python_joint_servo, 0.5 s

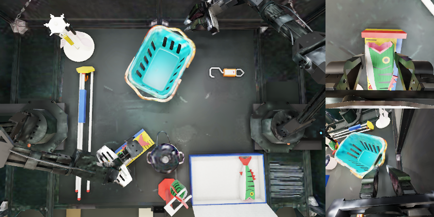R joints -63 26 -1 57 66 -89, 366 -105 144, -21 76 -61, 97 11 -20, 21. L joints -25 7 31 -2 51 -62, -138 160 49, -3 -1 -100, 76 65 -3, 52. Camera -1 3 888, 9 -1 -100, 0 -100 1
right.servo_j([-1.107, 0.455, -0.024, 0.987, 1.161, -1.559])
right.gripper.move(0.021)
left.servo_j([-0.432, 0.129, 0.546, -0.034, 0.884, -1.082])
left.gripper.move(0.052)

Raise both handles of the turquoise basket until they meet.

right.servo_j([-0.988, 0.334, 0.091, 0.838, 0.856, -1.104])
right.gripper.move(0.022)
left.servo_j([-0.452, 0.132, 0.563, -0.040, 0.882, -1.091])
left.gripper.move(0.038)
